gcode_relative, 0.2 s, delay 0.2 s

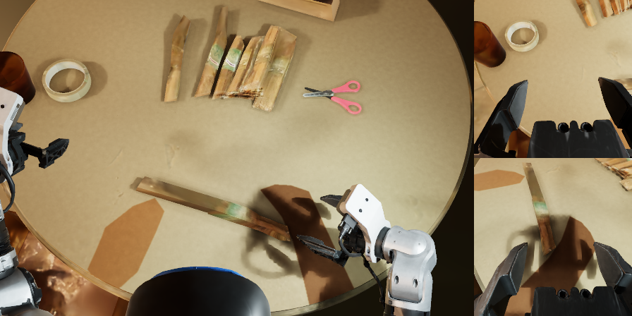R 247 -172 97, 48 72 -50, 82 -57 -4, 79. L 372 284 158, 72 -30 -62, -36 -93 4, 84. Camera -3 3 851, 43 -5 -90, -2 -100 5

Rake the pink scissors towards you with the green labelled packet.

T1 G91 G1 X0.3 Y8.8 Z-7.1 A0.5 B-0.7 C3.0 S77.3
